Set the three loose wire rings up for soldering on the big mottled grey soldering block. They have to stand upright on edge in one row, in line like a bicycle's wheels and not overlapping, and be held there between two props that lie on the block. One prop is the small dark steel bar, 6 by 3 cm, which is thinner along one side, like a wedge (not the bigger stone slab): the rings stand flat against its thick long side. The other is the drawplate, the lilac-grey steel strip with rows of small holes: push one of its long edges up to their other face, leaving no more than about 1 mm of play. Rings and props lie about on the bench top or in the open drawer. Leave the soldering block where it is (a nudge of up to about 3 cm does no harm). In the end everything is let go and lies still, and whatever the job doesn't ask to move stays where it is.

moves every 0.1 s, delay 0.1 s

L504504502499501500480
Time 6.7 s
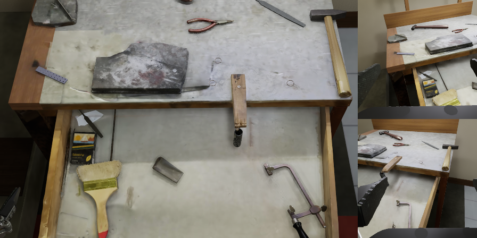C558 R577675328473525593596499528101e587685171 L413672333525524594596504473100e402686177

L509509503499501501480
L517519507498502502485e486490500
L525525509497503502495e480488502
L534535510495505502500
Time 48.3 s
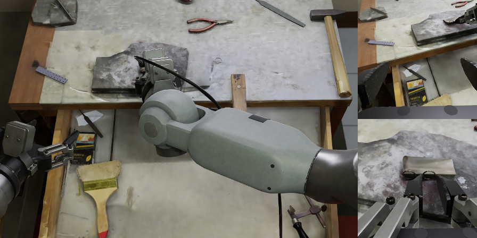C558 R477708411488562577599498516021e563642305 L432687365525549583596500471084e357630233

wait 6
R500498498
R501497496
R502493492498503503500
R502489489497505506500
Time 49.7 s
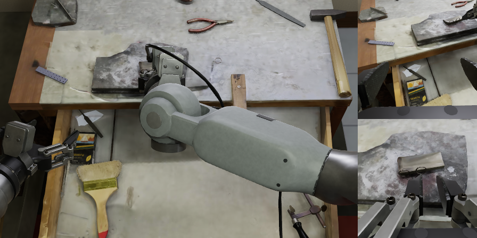C558 R481704407491569572598518496023e565644304 L432687365525549583596500471084e357630233

R517495509489522520506e497517496
R517497508488522521500
R516496509489522520500
R517497510489522520500
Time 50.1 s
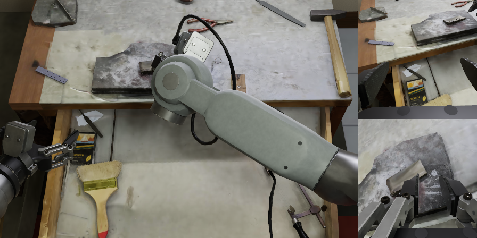C558 R488703410491577564583541463028e565649303 L432687365525549583596500471084e357630233

R515498509488522520500
R517497510488522520500
R516497510489522520500
R517498509488522520500
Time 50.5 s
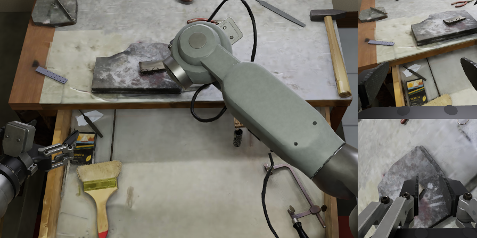C558 R494701413486583555553553434028e563651303 L432687365525549583596500471084e357630233

R516499509488522520500
R516499510488523520500
R516501509488522521500
R516501508488522521500
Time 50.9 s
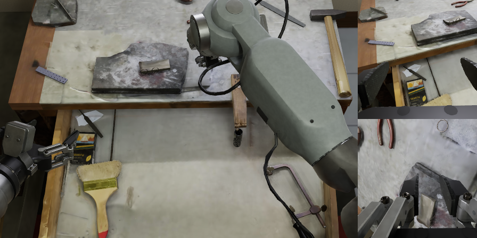C558 R499701416477585546514550415028e560651303 L432687365525549583596500471084e357630233

R517503509488522520500
R515504509488522520500
R514505509488522520500
R514506509489522520500e487507499
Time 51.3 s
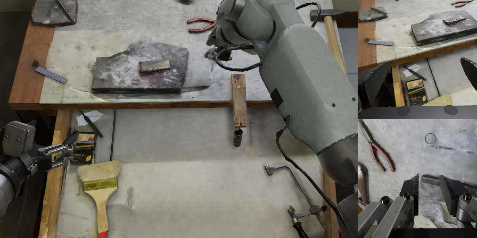C558 R506703420466585541473533410028e558652303 L432687365525549583596500471084e357630233

R512510507489521520500e485510498
R506515503488521522500
R506516503490518517500
R503514501492513514500
